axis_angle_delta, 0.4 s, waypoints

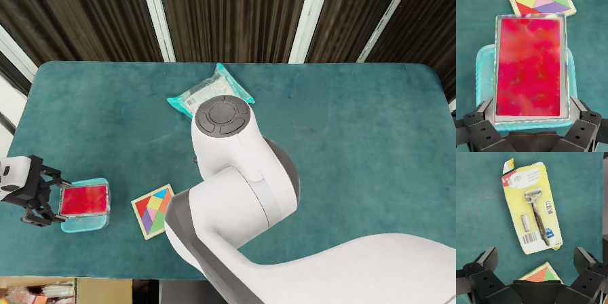R 395 20 202, 0 0 -100, -100 6 0, 85. L 372 434 92, -1 -42 -91, -98 -17 9, 78. Camera 203 -8 849, 41 4 -91, 8 -100 -1

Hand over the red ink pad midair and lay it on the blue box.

right position: 0.0 0.0 -0.1; rotation: 0.48 0.88 0.01 0.4; gripper: 8.5
left position: -0.2 1.4 -0.6; rotation: -0.06 -0.03 1.00 1.0; gripper: 3.8
